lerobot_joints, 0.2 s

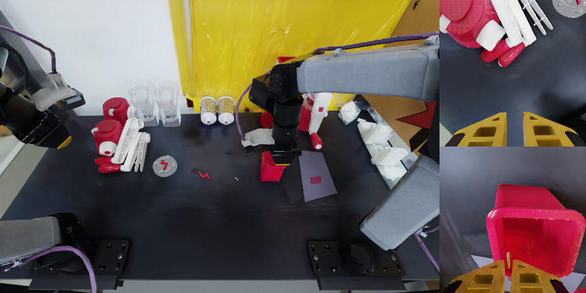R joints 33 99 71 -72 0 -54, 222 -164 80, -14 -10 -98, 99 -6 -14, 2. L joints 20 69 68 -81 12 54, 201 347 188, 20 -15 -97, -58 -82 1, 8. Camera -88 1 526, 63 -1 -78, 0 -100 1
{"right_j1.pos": 33.4, "right_j2.pos": 99.3, "right_j3.pos": 70.9, "right_j4.pos": -71.6, "right_j5.pos": 0.3, "right_j6.pos": -53.6, "right_grip.pos": 2, "left_j1.pos": 20.1, "left_j2.pos": 68.6, "left_j3.pos": 67.6, "left_j4.pos": -81.1, "left_j5.pos": 12.1, "left_j6.pos": 54.5, "left_grip.pos": 9}

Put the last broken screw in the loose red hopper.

{"right_j1.pos": 33.1, "right_j2.pos": 95.5, "right_j3.pos": 71.2, "right_j4.pos": -66.9, "right_j5.pos": 0.3, "right_j6.pos": -52.5, "right_grip.pos": 0, "left_j1.pos": 20.1, "left_j2.pos": 68.6, "left_j3.pos": 67.6, "left_j4.pos": -81.1, "left_j5.pos": 12.1, "left_j6.pos": 54.5, "left_grip.pos": 8}
